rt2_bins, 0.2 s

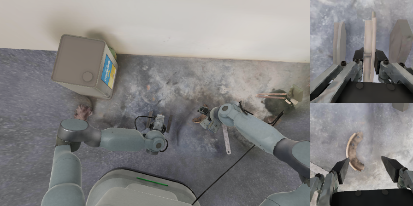R 434 -198 108, 6 19 -98, 40 89 20, 67. L 338 32 46, 34 0 -94, 1 -100 0, 16. Camera 280 39 1268, 13 3 -99, 22 -97 0

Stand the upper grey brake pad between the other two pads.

0 129 123 122 119 130 128 83 128 128 127 128 128 128 255
